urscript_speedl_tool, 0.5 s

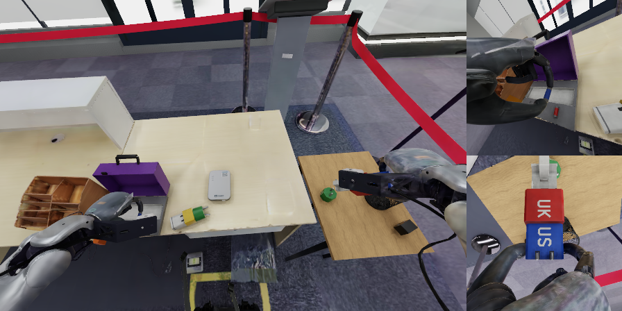R 377 409 200, 35 94 1, 26 -11 96, 44, tips 72 91 130, 62 147 131, 38 110 68, 21 117 74, -1 120 70. L -307 526 151, 15 99 0, 2 0 -100, 25, tips 54 -108 131, 42 -144 136, 17 -116 74, -1 -125 83, -22 -128 77. Camera 638, -3 82 58, 100 3 0

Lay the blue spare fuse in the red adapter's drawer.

speedl(in_tool([0.102, -0.036, -0.032, 0.04, 0.27, -0.10]), a=5) # right
rq_move(181) # right
set_thumb([0.000, 0.000, 0.000]) # right
set_index([0.000, 0.000, 0.000]) # right
set_middle([0.000, 0.000, 0.000]) # right
set_ring([0.000, 0.000, 0.000]) # right
set_little([0.000, 0.000, 0.000]) # right
speedl(in_tool([0.074, -0.004, -0.019, 0.01, 0.21, -0.01]), a=5) # left
rq_move(211) # left
set_thumb([0.000, -0.002, -0.001]) # left
set_index([0.000, 0.000, 0.000]) # left
set_middle([0.000, 0.000, 0.000]) # left
set_ring([0.000, 0.000, 0.000]) # left
set_little([0.000, 0.000, 0.000]) # left
